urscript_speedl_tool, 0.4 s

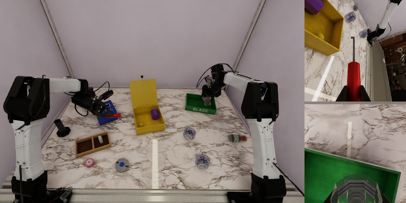R 371 571 744, -5 88 48, 100 3 4, 50. L -189 502 488, 91 32 -26, 14 -83 -54, 18. Camera 643, 1 65 76, 100 -2 0

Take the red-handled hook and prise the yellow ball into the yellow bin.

speedl(in_tool([-0.029, 0.001, 0.035, -0.01, -0.03, -0.01]), a=5) # right
rq_move(234) # right
speedl(in_tool([0.000, 0.000, 0.000, 0.00, 0.00, 0.00]), a=5) # left
rq_move(255) # left
